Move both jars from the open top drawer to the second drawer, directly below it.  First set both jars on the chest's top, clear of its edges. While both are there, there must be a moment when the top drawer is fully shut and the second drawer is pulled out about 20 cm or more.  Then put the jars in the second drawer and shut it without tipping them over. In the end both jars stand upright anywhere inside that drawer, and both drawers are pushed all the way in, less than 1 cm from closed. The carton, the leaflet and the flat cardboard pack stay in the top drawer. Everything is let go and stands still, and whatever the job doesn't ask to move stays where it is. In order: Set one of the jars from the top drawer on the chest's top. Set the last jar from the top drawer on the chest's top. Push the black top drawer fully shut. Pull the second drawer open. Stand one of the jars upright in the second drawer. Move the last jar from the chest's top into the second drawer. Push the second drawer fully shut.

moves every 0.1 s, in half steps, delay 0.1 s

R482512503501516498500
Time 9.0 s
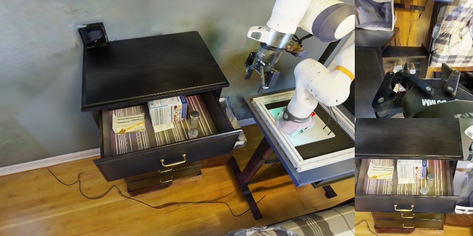C552 R575639394488598485530489405088e700583433

R467526507501530498500
R449536510503544497500
R440544514503550497500
R435546515505554495500
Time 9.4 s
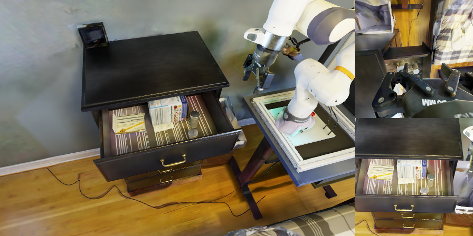C552 R572642394487598486516489402088e698581432

R435546515505554495500
R435544515505554495500
R435540515505554497500
R433538516505554497500
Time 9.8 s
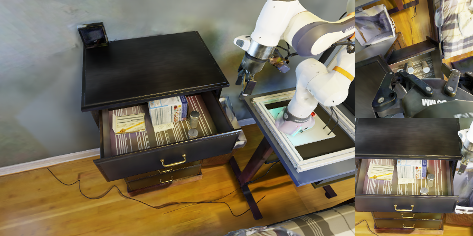C552 R564650396487599491490490401088e691577426

R433534516505554497500
R430534518505554495500
R430534518505554495500
R428534519505554495500
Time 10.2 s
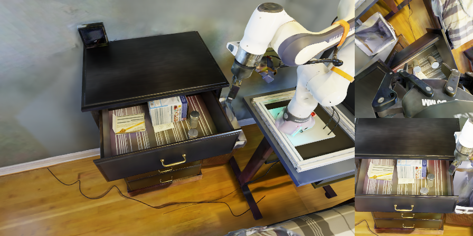C552 R556656397488599495463491407088e682575421

R428536519507554496500
R426536518507554496500
R427536516507554496500
R427536516505552495500
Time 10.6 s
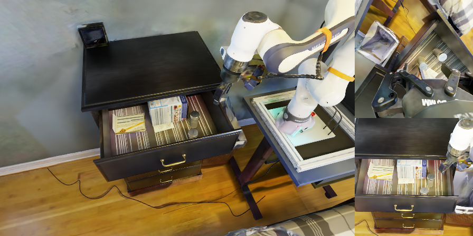C552 R548662399490599499439493421088e672572418

R427536516505552497500
R427536516505552497500
R427538516505554495500
R429534515505550495500
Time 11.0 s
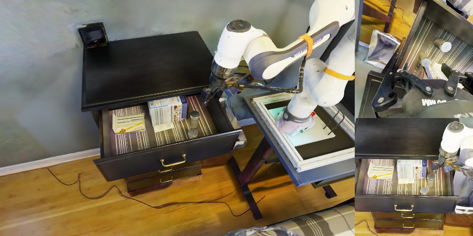C552 R540668401493600503421496439088e660572416

R435530515505544497500
R442526513505538497500
R457514511504526499500
R464510509504522499500
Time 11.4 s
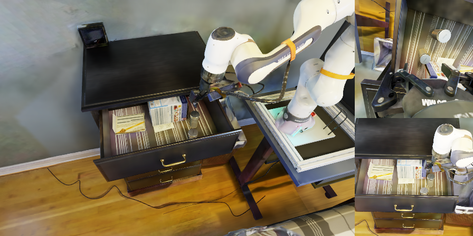C552 R532674402496600505409499459088e649572416

R471506508504518499500
R473506509504518499500
R474506509504518499500
R474508509504518499500
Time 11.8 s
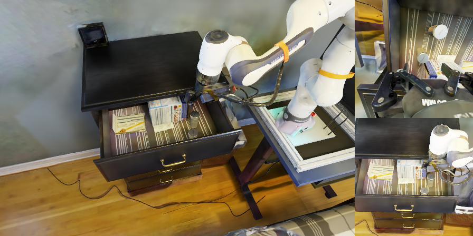C552 R529676402497600506406499466088e645573417

R474508511505516497500
R478506510503514497500
R483502510503510497500
R489498509503506497500
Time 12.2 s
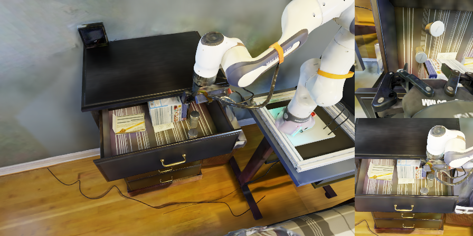C552 R527678403497600506404499473088e641574417

R493496509
R496494507
R498494508
R500494506
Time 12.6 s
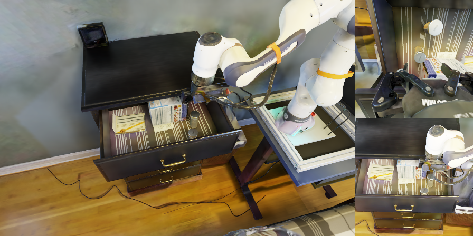C552 R525678403498600507403500475088e640574417

R500496506
R499498502
R499500502
hold
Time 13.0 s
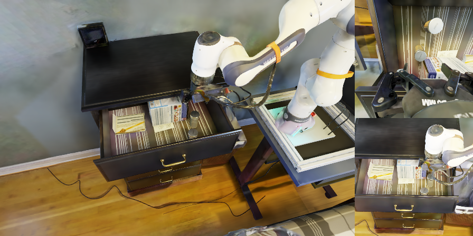C552 R525677404499600508403501475088e639574417

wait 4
R504530501
R508560502
R508564502
R503578503499502504500
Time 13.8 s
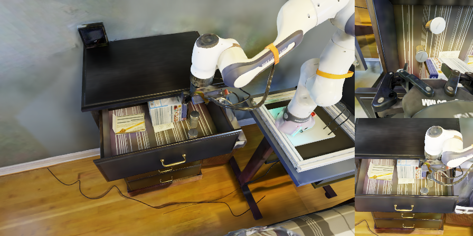C552 R526680404501600508403503475088e638575417

R501578502500502506500
R501574504500502506500
R501554502498500506500
R499544504498500506500
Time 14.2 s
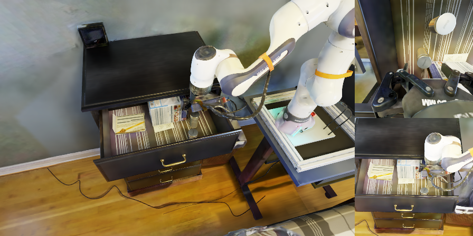C552 R527691404502600509403504476088e634576418

R497538503498500508500
R496536505500500508500
R498534506498500508500
R498530506498500506500
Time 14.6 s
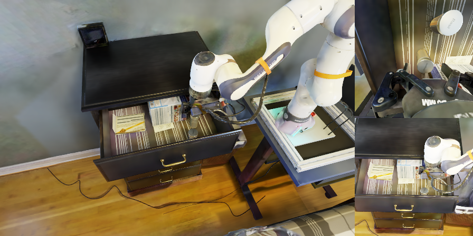C552 R527696404501600508403503476088e631577418

R498528506498500506500
R498526506500500506500
R498526506500500506500
R499524504498500508500
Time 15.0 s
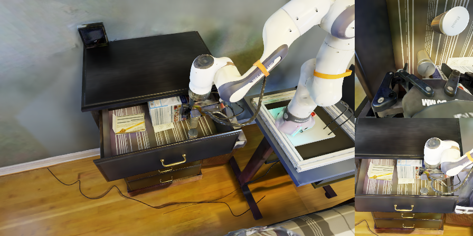C552 R527700405502600509403504476088e630578418

R499518504498500508500
R499512504498500506500
R501508504498500506500
R499506504498500506500
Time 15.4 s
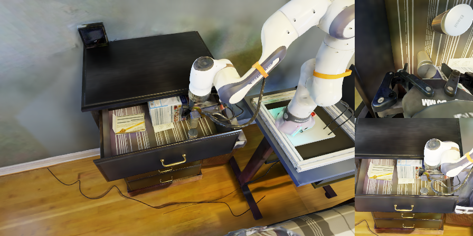C552 R526701405501600508403503476088e629578419

R499506504498500506500
R501506502
R504502501
R504500499
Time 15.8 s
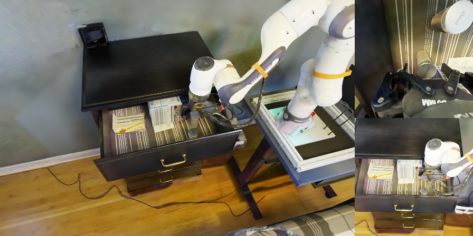C552 R526702406499600508403501476088e629578419

R503496497
R503494497
R502494499
R502494501
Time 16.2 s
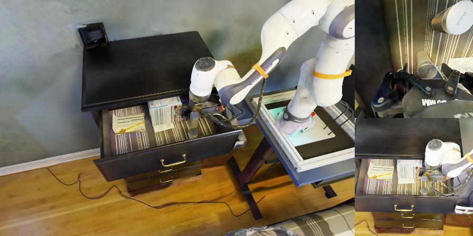C552 R526702405499600508403501476088e629578419

R502496501
hold
hold
hold
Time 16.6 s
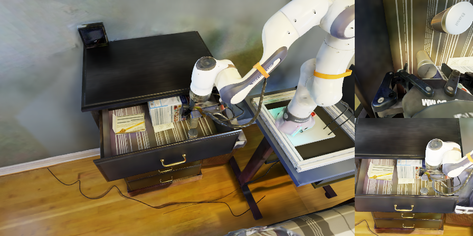C552 R526702405498600508403500476088e630578418

hold
R502502501500500500460
R502500501500500500460
R500500500500500500460
R500500500500500500460
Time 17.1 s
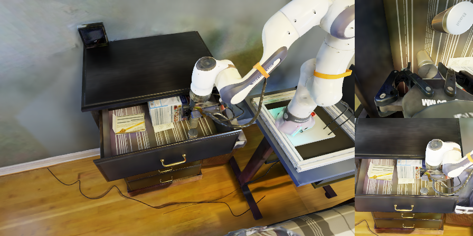C552 R526702405499600508403500476070e630578418

R500500500500500500460
R500500500500500500460
R500500500500500500460
R500500500500500500460
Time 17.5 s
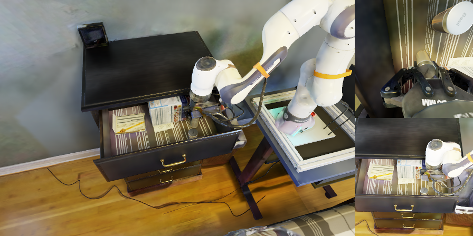C552 R526702405499600508403500476045e630578418

R500500500500500500460
R500500500500500500460
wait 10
R500460494
R501420488
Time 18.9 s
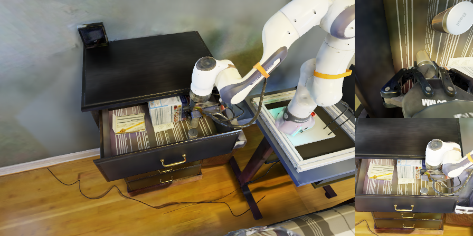C552 R526702405498600508403500476045e631577418

R503384482
R507358477
R508348473
R510348474
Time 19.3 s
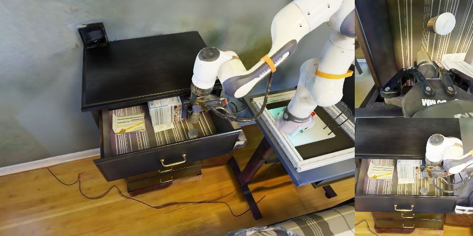C552 R526685403497600509403499476045e638575417

R510346474
R508344473
R503340488
R499340502497500495490
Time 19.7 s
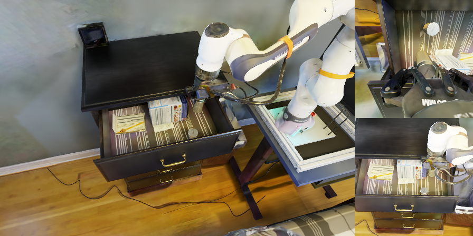C552 R528662401496599510403499476045e646573417

R491372531495500495490
R485408554495500495490
R480438571495500495490
R482464557496500493490
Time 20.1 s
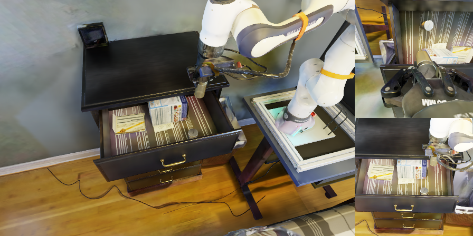C552 R528645406496599510403498476045e650572417

R480482563496500493490
R477494566495498495490
R473502580495498495490
R474504568495500495490
